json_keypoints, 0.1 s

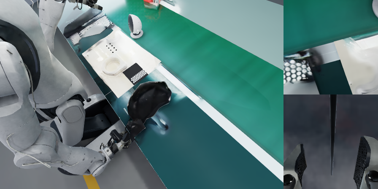R 96 -372 -153, 94 9 -32, 10 -99 0, 53. L 458 338 194, 79 -22 -58, -27 -96 1, 121. Camera 187 -578 625, 14 43 -89, 78 -60 -16
{"right": {"points": [-17.0, -383.6, -114.5, 92.5, -335.8, -152.8, 99.9, -408.7, -152.6]}, "left": {"points": [363.9, 365.0, 262.9, 439.4, 270.4, 194.4, 477.2, 405.8, 193.4]}}

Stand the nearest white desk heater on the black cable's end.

{"right": {"points": [-9.8, -383.5, -113.7, 100.2, -336.9, -151.7, 106.9, -409.1, -151.6]}}
